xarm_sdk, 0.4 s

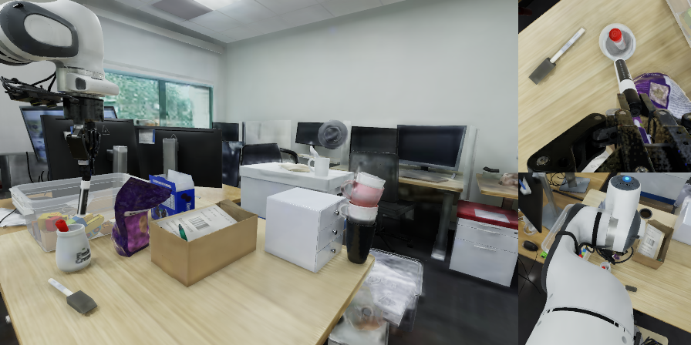R 385 62 242, -3 1 -100, 62 78 -2, 18. Camera 138 -597 360, 81 56 -19, 57 -82 3
arm.set_servo_cartesian([384.6, 61.8, 241.6, -179.1, -1.8, 141.7])
arm.set_gripper_position(167)

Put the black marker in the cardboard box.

arm.set_servo_cartesian([441.2, -56.0, 271.0, -180.7, 11.1, 156.9])
arm.set_gripper_position(3)
